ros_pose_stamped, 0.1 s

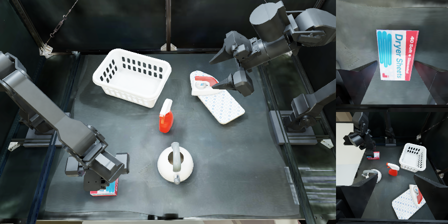R 12 -123 302, 4 77 -64, 100 -3 2, 86. L -180 221 43, 1 0 -100, -4 100 0, 86. Camera -420 12 777, 54 0 -84, -1 -100 0
right_pose: {position: {x: 0.0116, y: -0.1230, z: 0.3021}, orientation: {x: -0.646, y: -0.635, z: -0.312, w: 0.287}}
right_gripper: {position: 0.0858}
left_pose: {position: {x: -0.1798, y: 0.2212, z: 0.0431}, orientation: {x: -0.020, y: 1.000, z: 0.000, w: 0.003}}
left_gripper: {position: 0.0857}

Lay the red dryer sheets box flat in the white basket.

right_pose: {position: {x: 0.0114, y: -0.1229, z: 0.3023}, orientation: {x: -0.646, y: -0.635, z: -0.311, w: 0.288}}
left_pose: {position: {x: -0.1797, y: 0.2214, z: 0.0389}, orientation: {x: -0.016, y: 1.000, z: 0.000, w: 0.002}}
